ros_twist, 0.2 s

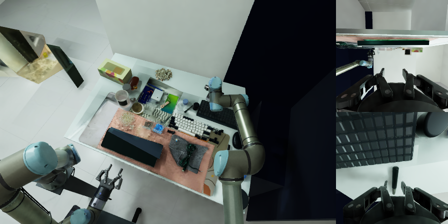R 879 -164 40, 41 -4 -91, 18 98 4, 46. L 151 234 138, 100 -5 0, 5 100 0, 60. Camera -6 -126 1307, 44 15 -88, 33 -94 0

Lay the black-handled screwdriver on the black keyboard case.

right_twist: {linear: {x: 0.007, y: 0.002, z: -0.021}, angular: {x: 0.05, y: 0.00, z: -0.03}}
right_gripper: {position: 0.046}
left_twist: {linear: {x: 0.000, y: 0.000, z: 0.000}, angular: {x: 0.00, y: 0.00, z: 0.00}}
left_gripper: {position: 0.060}
